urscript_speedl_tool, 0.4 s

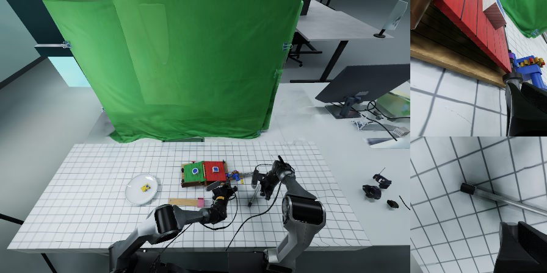R 284 847 347, -13 99 -7, 29 11 95, 16. L 108 860 393, 31 48 82, 76 -64 9, 12. Camera 899, -1 76 65, 100 1 0

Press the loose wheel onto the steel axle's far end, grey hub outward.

speedl(in_tool([0.079, 0.103, -0.019, -0.14, 0.11, 0.44]), a=5) # right
rq_move(255) # right
speedl(in_tool([0.000, 0.000, 0.000, 0.00, 0.00, 0.00]), a=5) # left
rq_move(255) # left
